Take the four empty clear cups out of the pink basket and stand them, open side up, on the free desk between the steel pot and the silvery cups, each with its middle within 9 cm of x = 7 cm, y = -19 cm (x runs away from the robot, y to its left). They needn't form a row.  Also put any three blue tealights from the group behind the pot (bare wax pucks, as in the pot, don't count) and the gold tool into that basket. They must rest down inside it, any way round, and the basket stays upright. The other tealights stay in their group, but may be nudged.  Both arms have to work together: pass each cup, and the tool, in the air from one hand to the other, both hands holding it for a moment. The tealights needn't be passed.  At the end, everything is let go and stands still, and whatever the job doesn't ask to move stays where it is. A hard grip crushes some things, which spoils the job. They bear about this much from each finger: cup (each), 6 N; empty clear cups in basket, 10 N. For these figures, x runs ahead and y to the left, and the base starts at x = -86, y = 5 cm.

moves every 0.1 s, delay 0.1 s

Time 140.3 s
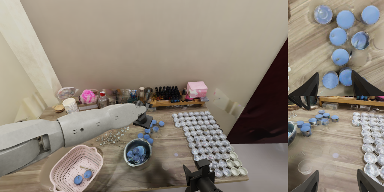C540 R547665320474538589596499528054e612644176 L498672379514594531591500458047e412592293 E500540

L507507503
L505506503499500501500e509497506
L504507503e509497506
L504505504499500501500
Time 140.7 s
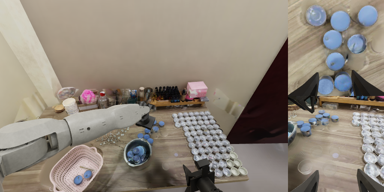C540 R547665320474538589596499528054e612644176 L500676379512595528591501458047e416592295 E500540

L506500506
L504498504
L501498502
L499498502
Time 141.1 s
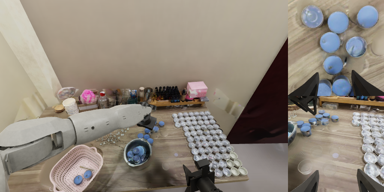C540 R547665320474538589596499528054e612644176 L502676380512595528591501458047e418592296 E500540

L499498502
L499498502
L499498502
hold
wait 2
